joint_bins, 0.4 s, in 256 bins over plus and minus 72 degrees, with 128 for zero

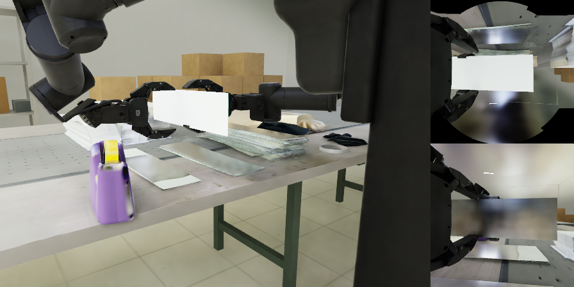R joints -23 -21 35 -85 -116 59 3, 357 137 155, 0 100 -1, 0 -1 -100, 101. L joints -58 52 -78 -69 110 61 -57, 404 117 151, 1 -100 -1, 1 -1 100, 108. Camera -399 581 254, 78 -58 -22, -59 -80 0

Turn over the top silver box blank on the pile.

125 115 128 107 97 120 72 211 113 141 128 121 140 144 172 255
